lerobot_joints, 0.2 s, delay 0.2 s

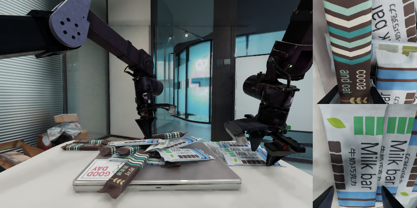R joints 3 108 50 -13 2 -87, 351 -293 23, 28 -2 -96, 96 -1 28, 57. L joints -30 156 143 -79 11 63, 411 16 52, -18 -15 -97, -98 7 17, 34. Camera -34 -11 181, 100 1 -5, 1 -100 0
{"right_j1.pos": 2.8, "right_j2.pos": 107.6, "right_j3.pos": 49.5, "right_j4.pos": -12.8, "right_j5.pos": 2.5, "right_j6.pos": -86.8, "right_grip.pos": 64, "left_j1.pos": -30.3, "left_j2.pos": 156.3, "left_j3.pos": 142.9, "left_j4.pos": -79.1, "left_j5.pos": 11.0, "left_j6.pos": 62.9, "left_grip.pos": 38}

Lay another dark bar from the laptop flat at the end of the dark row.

{"right_j1.pos": 10.9, "right_j2.pos": 100.9, "right_j3.pos": 57.8, "right_j4.pos": -31.7, "right_j5.pos": 3.3, "right_j6.pos": -78.0, "right_grip.pos": 64, "left_j1.pos": -29.4, "left_j2.pos": 154.2, "left_j3.pos": 146.3, "left_j4.pos": -84.4, "left_j5.pos": 10.6, "left_j6.pos": 63.8, "left_grip.pos": 0}
